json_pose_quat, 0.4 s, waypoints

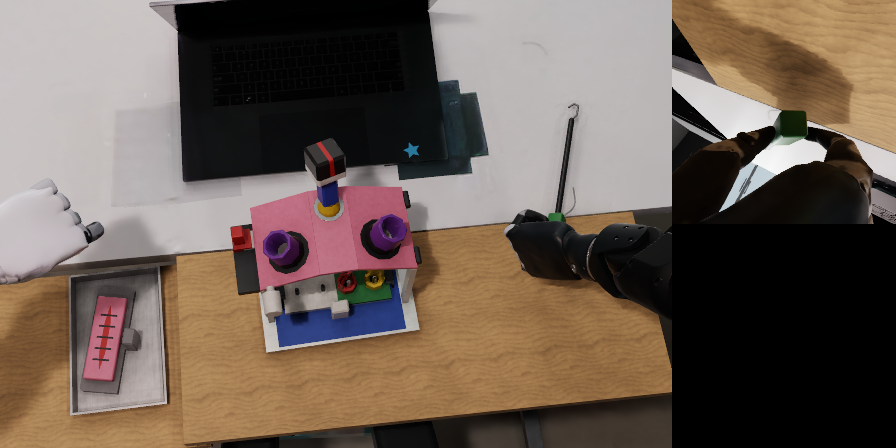R 522 -294 39, 59 -36 -72, 2 90 -44, 20, tips 10 95 160, 10 140 177, -5 100 117, -19 108 113, -38 117 111. L 458 293 229, 30 12 -95, 41 -91 1, 54, tips 9 94 159, 11 168 162, 26 112 111, 34 109 111, 57 108 108. Camera 117 6 1117, 37 -1 -93, -3 -100 0
{"right": {"position": [0.522, -0.294, 0.039], "rotation": [0.303, -0.062, 0.926, -0.216], "gripper": 0.020, "thumb": [0.010, 0.095, 0.160], "index": [0.010, 0.140, 0.177], "middle": [-0.005, 0.100, 0.117], "ring": [-0.019, 0.108, 0.113], "little": [-0.038, 0.117, 0.111]}, "left": {"position": [0.458, 0.293, 0.229], "rotation": [0.028, -0.965, -0.207, -0.159], "gripper": 0.054, "thumb": [0.009, 0.094, 0.159], "index": [0.011, 0.168, 0.162], "middle": [0.026, 0.112, 0.111], "ring": [0.034, 0.109, 0.111], "little": [0.057, 0.108, 0.108]}}

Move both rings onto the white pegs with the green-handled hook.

{"right": {"position": [0.522, -0.293, 0.023], "rotation": [0.301, -0.053, 0.928, -0.212], "gripper": 0.000, "thumb": [0.010, 0.095, 0.161]}, "left": {"gripper": 0.057, "thumb": [0.010, 0.095, 0.159]}}
